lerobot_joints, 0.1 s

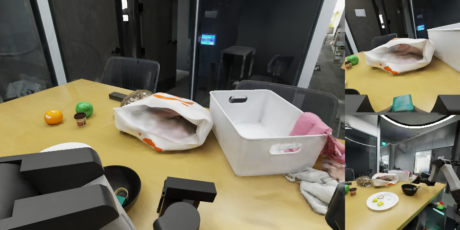R joints -40 128 53 77 -63 13, 443 -167 66, 92 40 2, 39 -90 -20, 29. Camera 90 -300 483, 83 32 -46, 37 -93 1
{"j1.pos": -40.0, "j2.pos": 128.3, "j3.pos": 53.2, "j4.pos": 77.4, "j5.pos": -63.3, "j6.pos": 13.4, "grip.pos": 40}

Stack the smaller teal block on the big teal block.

{"j1.pos": -39.3, "j2.pos": 132.5, "j3.pos": 54.5, "j4.pos": 79.9, "j5.pos": -61.6, "j6.pos": 12.6, "grip.pos": 0}
